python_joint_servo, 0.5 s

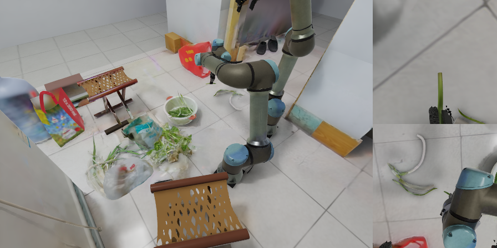R joints -61 -91 -26 -145 80 47, 360 -246 698, 20 -7 -98, 31 95 0, 87. L joints -123 -117 -79 -74 93 110, 502 -223 180, 4 3 -100, 62 -79 0, 5. Camera -152 790 1014, 45 -49 -74, -74 -67 0
right.servo_j([-1.066, -1.580, -0.462, -2.535, 1.404, 0.817])
right.gripper.move(0.087)
left.servo_j([-2.139, -2.040, -1.373, -1.292, 1.618, 1.923])
left.gripper.move(0.005)

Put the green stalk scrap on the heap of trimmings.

left.servo_j([-1.940, -1.722, -1.721, -1.206, 1.652, 2.227])
left.gripper.move(0.000)
